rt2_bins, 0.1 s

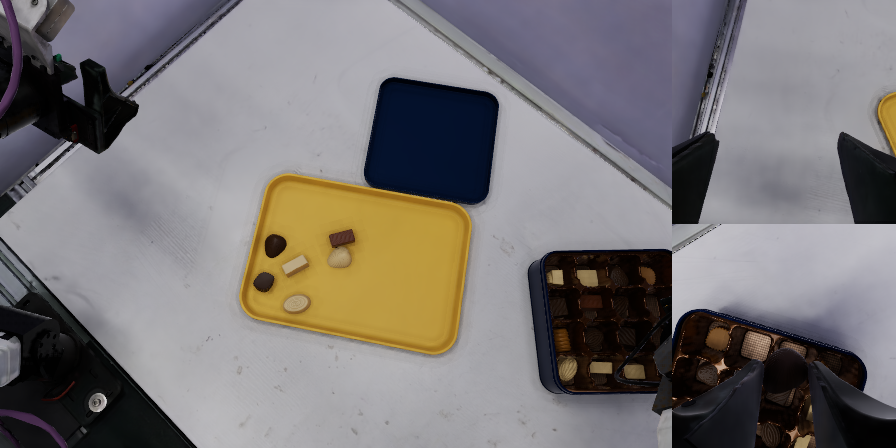R 579 -274 116, 63 -38 -68, -52 -86 -1, 32. L 293 421 223, 84 17 -51, 20 -98 0, 86. Camera 247 -6 762, 19 20 -96, 68 -73 -2

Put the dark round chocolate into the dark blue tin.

0 128 128 126 128 128 128 170 128 128 128 128 128 128 0
